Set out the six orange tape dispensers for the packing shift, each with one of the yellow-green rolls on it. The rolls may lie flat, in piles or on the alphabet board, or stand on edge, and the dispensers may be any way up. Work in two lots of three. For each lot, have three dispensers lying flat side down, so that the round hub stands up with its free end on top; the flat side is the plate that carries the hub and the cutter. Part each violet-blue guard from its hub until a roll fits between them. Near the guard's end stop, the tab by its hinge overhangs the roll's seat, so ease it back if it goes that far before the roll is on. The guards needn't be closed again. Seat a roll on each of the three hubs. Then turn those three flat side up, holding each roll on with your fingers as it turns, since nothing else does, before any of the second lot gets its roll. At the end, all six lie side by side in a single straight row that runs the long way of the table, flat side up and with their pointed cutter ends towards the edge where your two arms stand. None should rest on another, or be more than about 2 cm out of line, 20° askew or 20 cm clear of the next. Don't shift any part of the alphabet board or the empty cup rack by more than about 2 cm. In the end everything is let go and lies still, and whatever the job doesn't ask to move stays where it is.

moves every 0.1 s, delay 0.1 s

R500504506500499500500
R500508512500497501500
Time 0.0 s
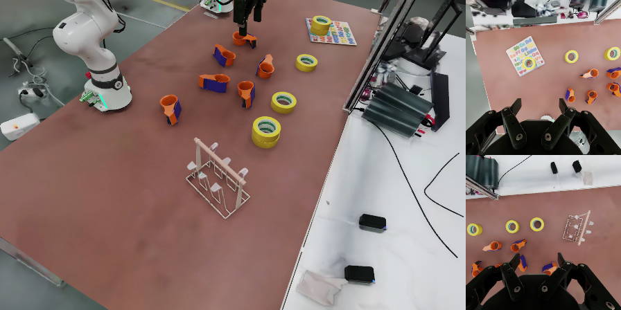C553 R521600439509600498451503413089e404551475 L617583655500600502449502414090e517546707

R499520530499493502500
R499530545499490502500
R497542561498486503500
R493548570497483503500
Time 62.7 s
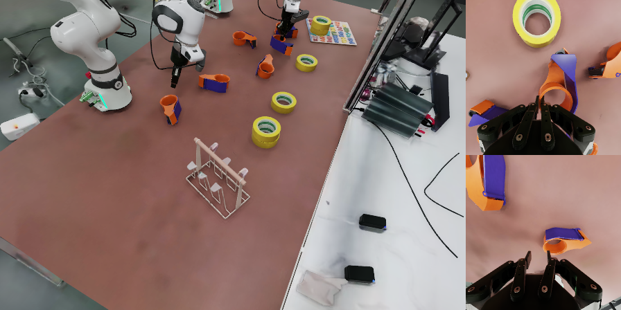C553 R447693491471596496500496400041e381548499 L587702613497600498424496435008e531558683

R499507495498497501500 L513501503502501496493
R500506495499497501500 L513498503502500496493
R500506496499497501500 L512498504502500496493
R499506496499497501500 L511499505503500497493
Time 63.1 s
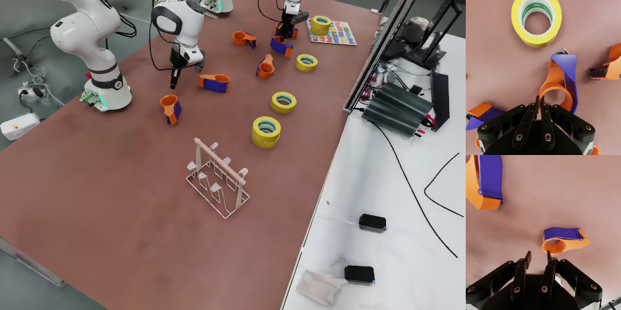C553 R447694490471596495500495400041e381548499 L587703613497600498424496435008e532559682

R499506496499497501500 L511499505503500497493
R499506496499497501500 L511499505503500497493
R499506496499497501500 L511499505503500497493
R499506496499497501500 L510499505503500497493
R499505497 L508499504502500497493
R499504499 L505500502
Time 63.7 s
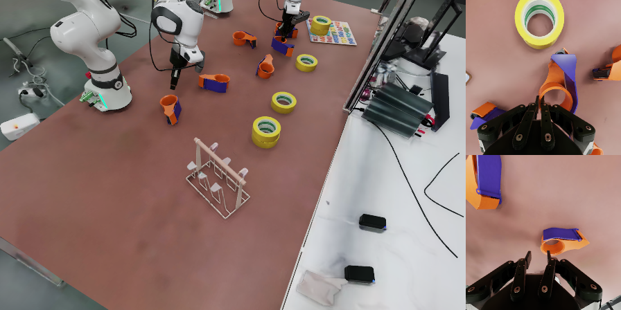C553 R447694489471596494502494400041e381548499 L589703614499600499424498435008e532559682

R500503500 L503501502
R501502501 L502501502
L502501502
L502501502
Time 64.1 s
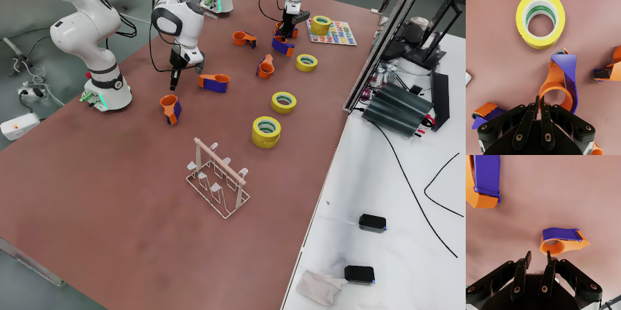C553 R446695489471595493503494400041e382548498 L590703614499600499424499435008e532559682

L503501502
L503501502
L502501501
hold
hold
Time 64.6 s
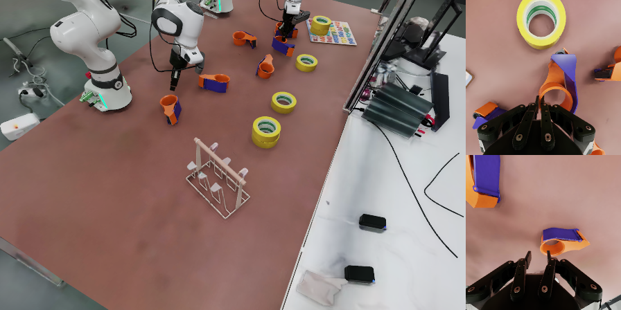C553 R446695489471595493503494400041e382548498 L590703614500600499424500435008e532559682

hold
L502500501
hold
hold
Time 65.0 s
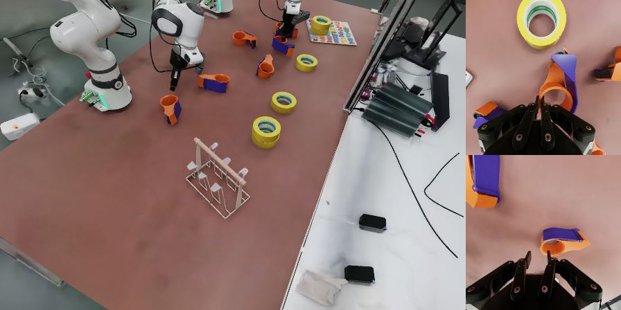C553 R446696489470595493503494400041e383548498 L590703614500600500424500435008e532559682

hold
hold
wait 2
R495509498 L500506499
R492518497499499501500 L499512499500501501493
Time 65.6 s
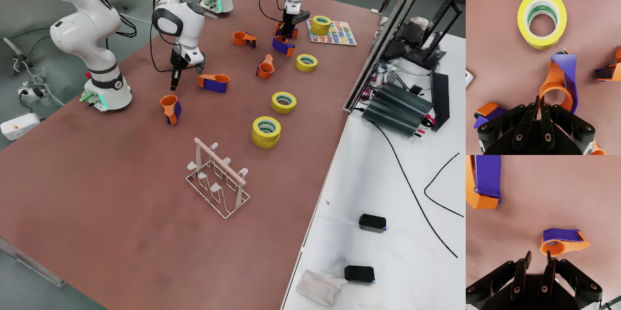C553 R447696489471595493503494400041e384548497 L590703614500600500424500435008e532560682

R489528496 L499518499
R486535496500498500500 L500522498499502501493
R484537497 L500520498
R483536497 L501516498499503501493
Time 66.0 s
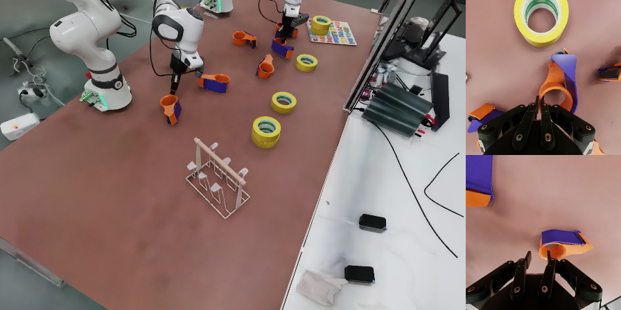C553 R445702488471595491505492400041e389548494 L590707614500600500424500435008e533561681

R486528498 L501511498499503500493
R488521498500500500500 L501507498499503500493
R491513499 L501506499
R493507498 L501506499
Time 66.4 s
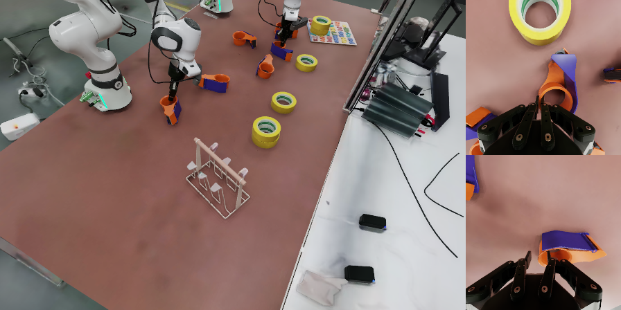C553 R442710487470595492505493400041e398549487 L590711614500600500424500436008e535563679

R494503498499499499460 L501505499499502501522
R495501497499499499460 L500504500499502501522
R495501497499499499461 L500504500499502501522
R495501496499500499478 L500504500499502501511
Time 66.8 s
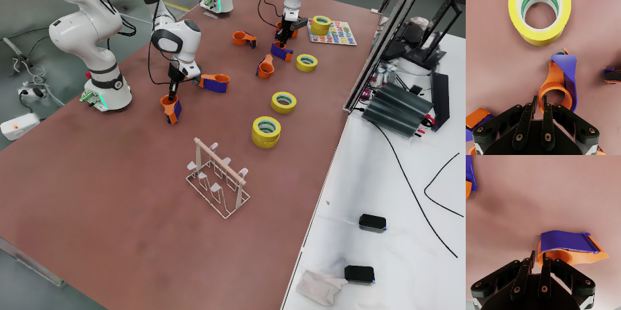C553 R442711488469595492505494400016e400549486 L590711614500600500423500436025e535564679

R495501497499500499489 L500503500
R495501497499500499489 L500503500
R495501497499500499489 L500503500
R495501497 L500503500
R495501497 L500503500
R495501497 L500503501
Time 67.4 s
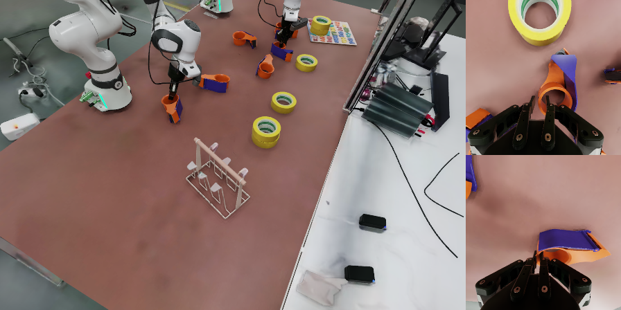C553 R442711488470595492505494400010e400549486 L590712614500600500423500436030e535564678

R495501497 L500502501
R496501497
R496500497
R496500497 L499494499
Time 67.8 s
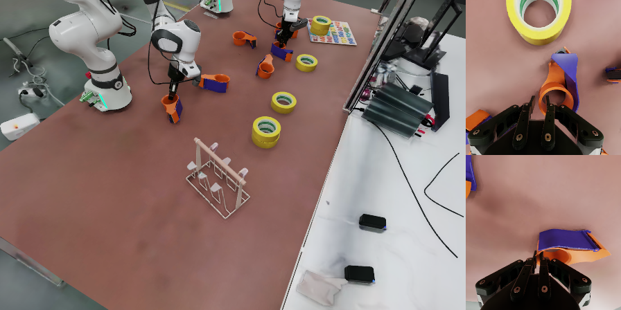C553 R442711488470595492505494400010e400549486 L590712614500600500423500437030e536564678

R496500497 L499489499
R496494497 L499477497
R496487497 L498466497
R496468497 L499465488501500501488
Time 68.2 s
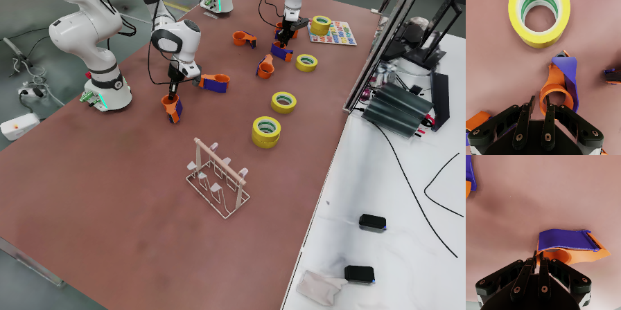C553 R442711488470595492505494400010e399549487 L591711613500600499422499437030e536564679

R497450497 L500468480501500502488
R508437500502497498490 L502478470501500502479
R521430505506496496490 L504488463501499502490
R539435520516496495490 L503502469501498502483
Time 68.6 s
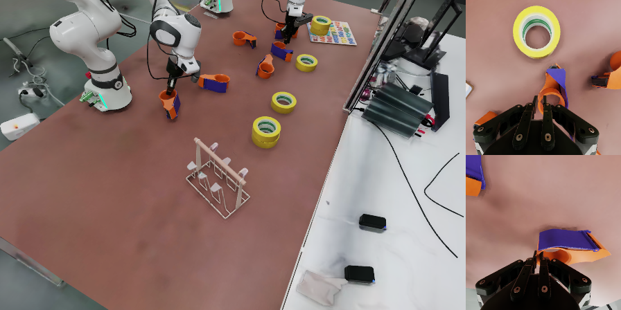C553 R441702488467594495504496400010e390548493 L594702607501600498421499438013e535563679

R552443533525496495490 L502513475501498502491
R562450545533496495490 L499519485502497502492
R568455552538496495490 L497519492502497502500
R573458557541496495490 L497511496502496501500
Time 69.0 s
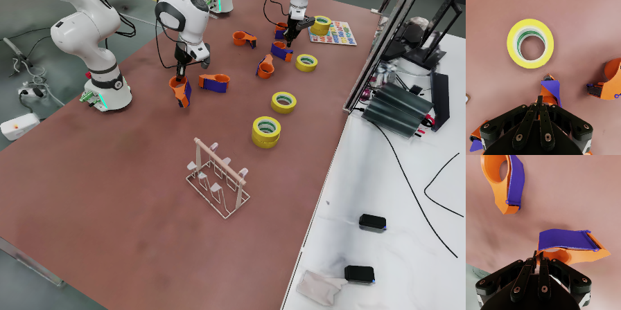C553 R455686494473596511508514401010e382548496 L595705600500600498420499440001e537566676

R576460560542496495490 L497504497501496500500
R578461561543496494490 L486499496501496500500
R579460561543496493490 L476497496501497500500
R579459560543496491490 L467497495501497500500
